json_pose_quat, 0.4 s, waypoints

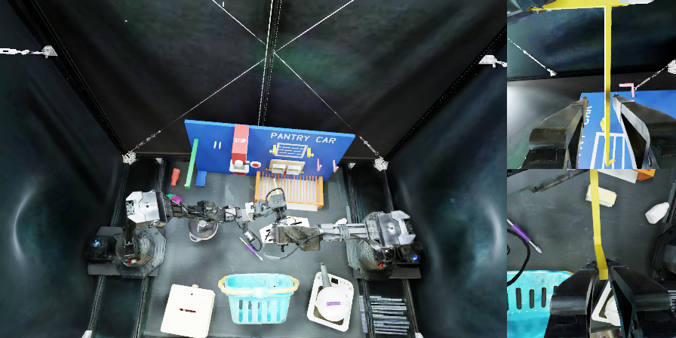R 28 -92 266, 32 -21 -92, 17 -95 28, 7. L 128 -70 241, 9 -97 22, 17 -21 -96, 25. Camera -231 66 1244, 45 -4 -89, 1 -100 5
{"right": {"position": [0.028, -0.092, 0.266], "rotation": [0.125, 0.975, 0.106, 0.149], "gripper": 0.007}, "left": {"position": [0.128, -0.070, 0.241], "rotation": [0.095, 0.019, 0.623, -0.776], "gripper": 0.025}}

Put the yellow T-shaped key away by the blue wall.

{"right": {"position": [0.029, -0.092, 0.266], "rotation": [0.123, 0.975, 0.105, 0.151], "gripper": 0.000}, "left": {"position": [0.129, -0.074, 0.235], "rotation": [0.094, 0.018, 0.627, -0.773], "gripper": 0.026}}
